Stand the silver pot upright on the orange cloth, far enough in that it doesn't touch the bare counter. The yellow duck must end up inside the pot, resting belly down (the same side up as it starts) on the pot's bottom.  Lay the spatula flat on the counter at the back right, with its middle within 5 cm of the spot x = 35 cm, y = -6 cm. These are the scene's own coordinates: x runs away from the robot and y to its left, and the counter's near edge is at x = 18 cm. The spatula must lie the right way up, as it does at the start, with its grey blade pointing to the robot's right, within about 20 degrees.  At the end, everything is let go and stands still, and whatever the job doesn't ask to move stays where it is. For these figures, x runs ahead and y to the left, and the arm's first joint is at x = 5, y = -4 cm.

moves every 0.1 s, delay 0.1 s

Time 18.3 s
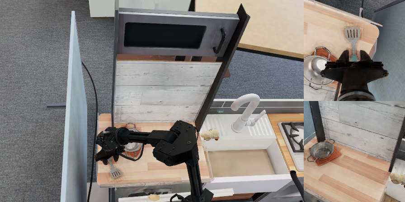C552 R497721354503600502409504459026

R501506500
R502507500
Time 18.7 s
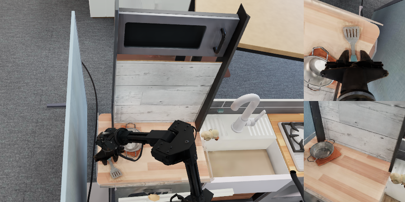C552 R496724354503600502409504458026

R502507500
R502508500
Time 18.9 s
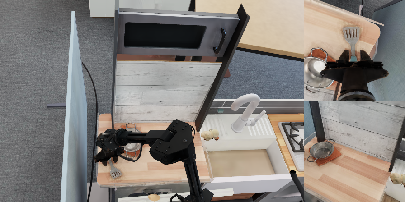C552 R496725354503600502409504458026

R502506500
R502507500
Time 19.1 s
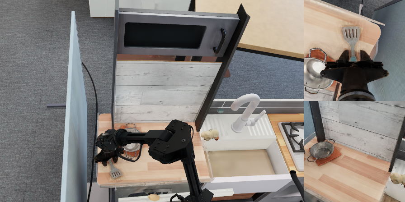C552 R496726354503600502409504458026

R502508500
R502507499
